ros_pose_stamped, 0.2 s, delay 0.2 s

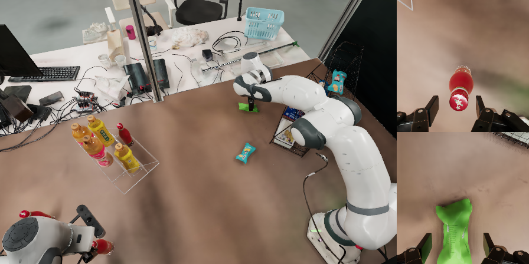R 726 -497 52, -10 -18 -98, -92 40 2, 73. L 232 404 188, 0 0 -100, -88 -48 -1, 56. Camera 52 55 1047, 50 -17 -85, -31 -95 0
right_pose: {position: {x: 0.7257, y: -0.4973, z: 0.0523}, orientation: {x: 0.545, y: -0.832, z: 0.046, w: 0.091}}
right_gripper: {position: 0.0727}
left_pose: {position: {x: 0.2323, y: 0.4045, z: 0.1880}, orientation: {x: -0.860, y: 0.510, z: -0.001, w: 0.003}}
left_gripper: {position: 0.0563}

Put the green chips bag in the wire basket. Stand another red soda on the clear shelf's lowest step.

right_pose: {position: {x: 0.7334, y: -0.4961, z: 0.0208}, orientation: {x: 0.532, y: -0.842, z: 0.051, w: 0.081}}
right_gripper: {position: 0.0682}
left_pose: {position: {x: 0.2351, y: 0.3991, z: 0.1701}, orientation: {x: -0.859, y: 0.512, z: 0.003, w: -0.001}}
left_gripper: {position: 0.0522}
